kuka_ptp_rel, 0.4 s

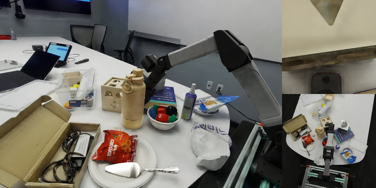R joints 5 134 104 -29 -11 -18, 528 67 48, 48 23 -85, 44 -90 0, 56. Camera 74 569 429, 62 -65 -44, -70 -71 7

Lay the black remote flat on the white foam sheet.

PTP_REL {A1 0.17, A2 0.72, A3 0.21, A4 0.26, A5 0.26, A6 -0.23}
GRIP(55.5)
